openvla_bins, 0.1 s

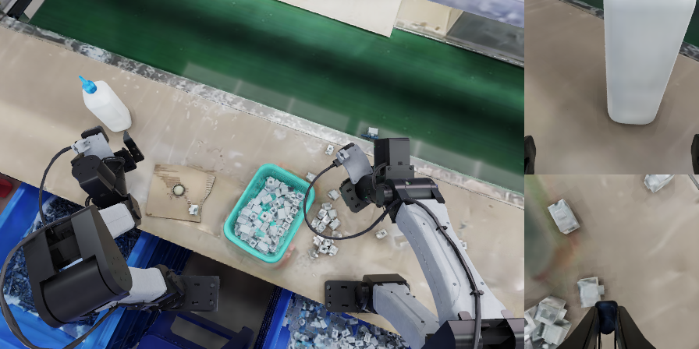R 204 28 765, -23 -2 97, 84 -52 18, 12. L -384 -77 791, -37 -71 60, 92 -38 12, 97. Camera 814, 0 -30 -96

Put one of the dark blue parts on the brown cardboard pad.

117 127 126 129 128 126 0 123 133 121 124 128 121 255
